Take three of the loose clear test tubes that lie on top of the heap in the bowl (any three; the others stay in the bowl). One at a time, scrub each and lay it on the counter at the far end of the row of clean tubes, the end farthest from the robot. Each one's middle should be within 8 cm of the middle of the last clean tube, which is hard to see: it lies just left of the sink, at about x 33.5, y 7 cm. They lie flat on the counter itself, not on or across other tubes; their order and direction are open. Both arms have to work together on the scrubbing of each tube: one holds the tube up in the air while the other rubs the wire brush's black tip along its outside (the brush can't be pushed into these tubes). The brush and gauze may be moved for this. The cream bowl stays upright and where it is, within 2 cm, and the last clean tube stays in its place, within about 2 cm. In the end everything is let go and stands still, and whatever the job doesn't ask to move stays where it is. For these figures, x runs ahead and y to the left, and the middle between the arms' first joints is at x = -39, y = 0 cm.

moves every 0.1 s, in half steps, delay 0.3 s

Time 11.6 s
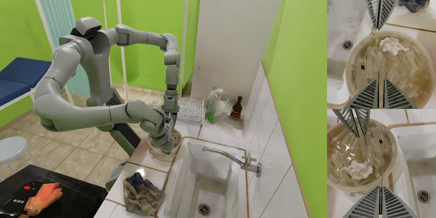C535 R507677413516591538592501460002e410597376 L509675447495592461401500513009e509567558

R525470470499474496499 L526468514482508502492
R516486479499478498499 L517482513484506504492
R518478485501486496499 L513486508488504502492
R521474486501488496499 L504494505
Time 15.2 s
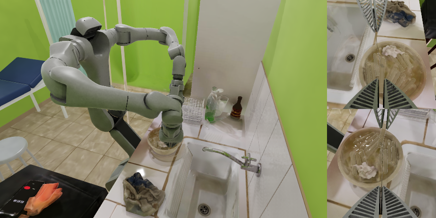C535 R511667415501591541600501496002e425574375 L513664451488584447402500521009e505562573

R503492497e499482498
R493492469e487482494
R495488451
R490490448
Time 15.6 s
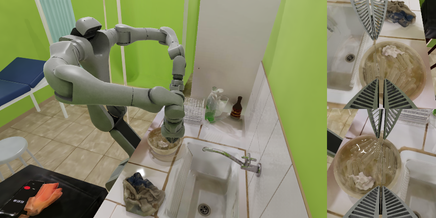C535 R511667421500591541600502496002e427573376 L513664451488584447402500521009e505562573

R494496477
R505498507
R511498532
R516496545e519478506
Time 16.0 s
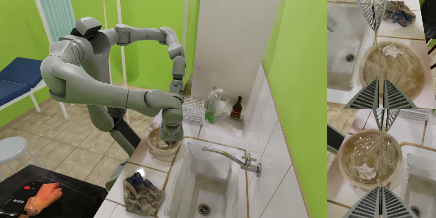C535 R510664414501591541600501496002e426571375 L513664451488584447402500521009e505562573

R516494539e517476507
R516488526
R503492497
R492496471
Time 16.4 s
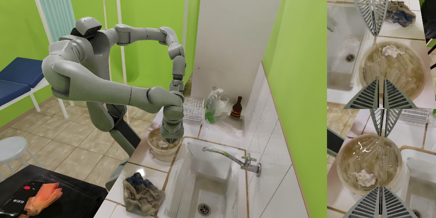C535 R511665420500591541600501496002e427570375 L513664451488584447402500521009e505562573

R485496452
R483496447
R489498464
R495500468e495488498
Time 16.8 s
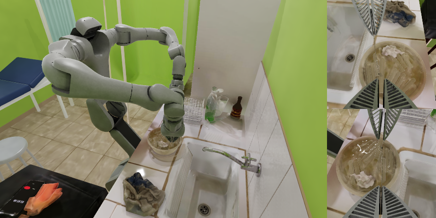C535 R512663419501591541600501496002e427568376 L513664451488584447402500522009e505562573

R498502465e500486500
R509492465
R508494480
R503498486
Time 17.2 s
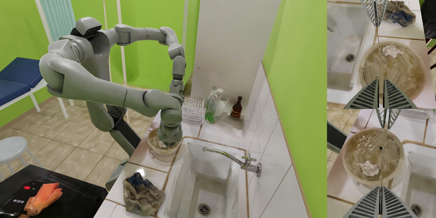C535 R509664411500591541600502496002e425568375 L513664451488584447402500522009e505562573

R502498487
R503498486e505486502
R503498490e508484504
R511490490
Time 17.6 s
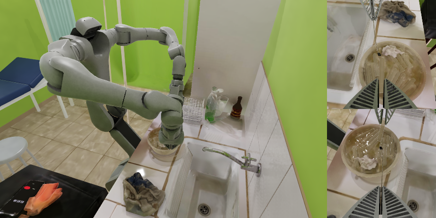C535 R510662406501591541600500496002e425567375 L513664451488584447402500522009e505562573

R510492492
R505498490
R503498490
R501500496e505488502
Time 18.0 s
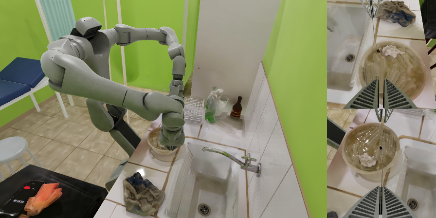C535 R511662404501591541600501496002e426565375 L513664451488584447402500522009e505562573

Re503488501
R508496499
R507496502
R504498501
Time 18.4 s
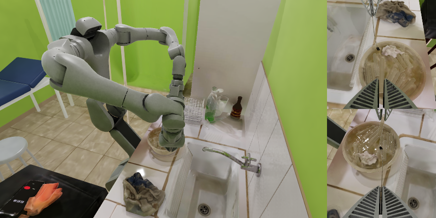C535 R510662403500591541600502496002e427564375 L513664451488584447402500522009e505562573

R503498501
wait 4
L516502498500490500492
L531502497500480500492
L546502498502470499492
L555504499502466499492
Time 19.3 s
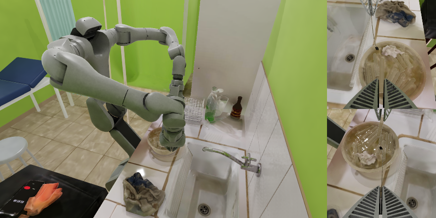C535 R511661403501591541600501496002e427564376 L514664451489584447402500520009e505562573

L559508498500464500492
L559510498501462502492
L561512497501462502492
L563514497501462502492e505534483
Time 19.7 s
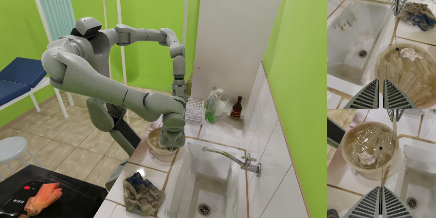C535 R511661403501591541600501496002e427564376 L524664450501584446400501499009e505564573

L564516496501464502492e504536482
L559524498501468502492
L558522496501470502492
L562516490498470501492
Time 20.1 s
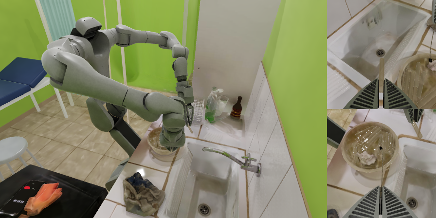C535 R511661403501591541600501496002e427564376 L540666450518584448405501469009e506569570

L564516488498470501492
L564518488498472501492
L564518488498474501492
L564516488498472501492
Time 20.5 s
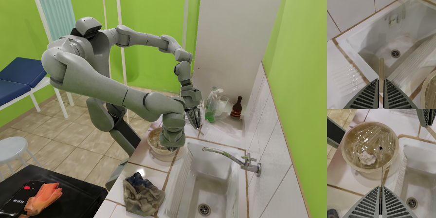C535 R511661403501591541600501496002e427564376 L553670450528584454414501450009e507573565

L564516488498472501492e502528457
L563516486498472501492e501528455
L558526490499474503492
L559522487498474501492
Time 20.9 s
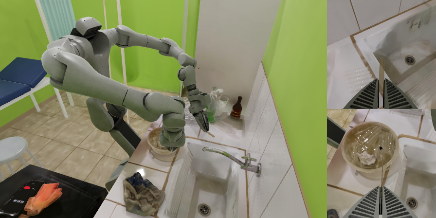C535 R511661403501591541600501496002e427564376 L567673449537584460425501434009e508577557

L565516487498472501492
L563518486498472501492
L538506486498484501492
L529510487497488499492
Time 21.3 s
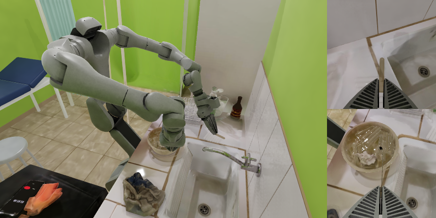C535 R511661403501591541600501496002e427564376 L580679449543584468439501421009e508580548

L533518492497486499492
L533522490498486501492
L516512490498492501492
L507510491
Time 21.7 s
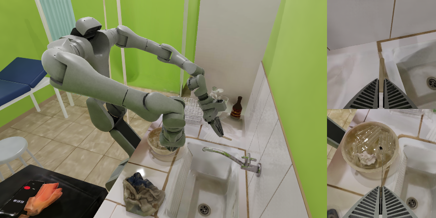C535 R511661403501591541600501496002e427564376 L587681448546584472447501415009e507581540

L504514494
L501520496
L501516496
L501514496
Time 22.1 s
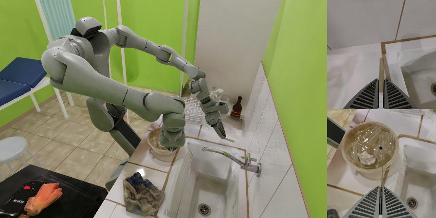C535 R511661403501591541600501496002e427564376 L590685447548584474451501413009e506581534

L502510495
L502510495
L502510495
L501510496500498500492
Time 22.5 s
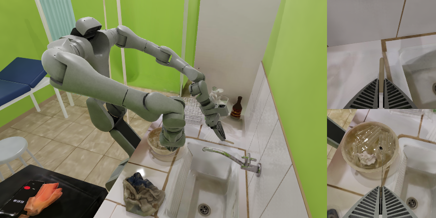C535 R511661403501591541600501496002e427564376 L590688447547584474452501413009e506582533

L501506496
L501502496
hold
hold
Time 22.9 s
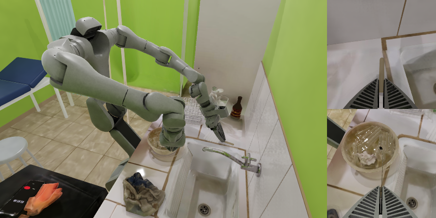C535 R511661403501591541600501496002e427564376 L590690447547584475452501412009e505583531

hold
hold
hold
hold
L500500500500500500514
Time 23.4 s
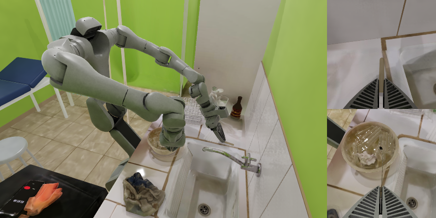C535 R511661403501591541600501496002e427564376 L591691447548584475452501412009e505583531

L500500500500500500506
L500500500500500500505
hold
hold
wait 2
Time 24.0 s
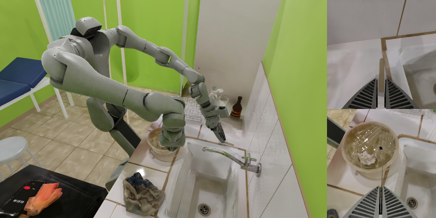C535 R511661403501591541600501496002e427564376 L591691447548584475452501412015e505583531

L497472499
L496444499
L474436499498514501500
L454444502500524500500
L439464509500530500500
L435476508500532500500
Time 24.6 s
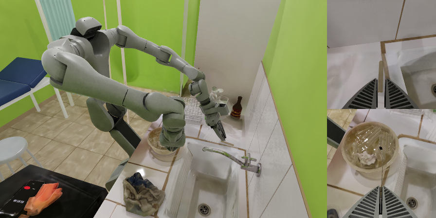C535 R511661403501591541600501496002e427564376 L589684446548584474451500413015e506581535

L432484512502532499500
L429488510503532501500
L429488509503534501500e496502553
L431486510502534499500e495502551
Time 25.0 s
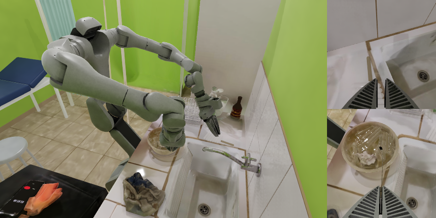C535 R511661403501591541600501496002e427564376 L577677446541584464434500425015e508580548

L423492511501534502500
L425492510501534502500
L431488510502532499500
L431484510502532499500
